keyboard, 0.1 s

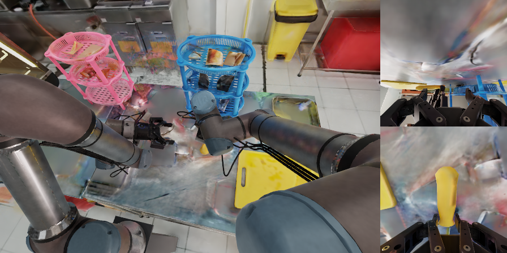R 27 708 418, 10 97 22, -90 0 43, 42. L -150 678 410, 87 47 14, -16 0 99, 88. Camera 752, -9 83 54, 99 11 0

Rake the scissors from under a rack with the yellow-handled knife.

R> x40
